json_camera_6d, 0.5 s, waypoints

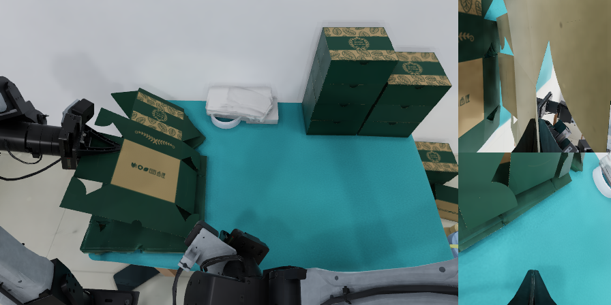R -8 164 540, -28 -29 91, 56 -83 -10, 0. L -237 -10 567, 92 12 36, 36 -59 -72, 2. Camera 623, -3 -55 -83
{"right": {"position": [-0.008, 0.164, 0.540], "rotation": [-0.784, -0.481, -0.394, 0.555, -0.826, -0.097], "gripper": 0.000}, "left": {"position": [-0.237, -0.010, 0.567], "rotation": [-0.127, -0.800, 0.587, 0.359, -0.588, -0.724], "gripper": 0.002}}

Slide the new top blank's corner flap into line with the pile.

{"right": {"position": [0.011, 0.119, 0.553], "rotation": [-0.736, -0.574, -0.359, 0.531, -0.818, 0.219], "gripper": 0.000}, "left": {"position": [-0.237, -0.010, 0.567], "rotation": [-0.128, -0.799, 0.588, 0.359, -0.590, -0.723], "gripper": 0.000}}
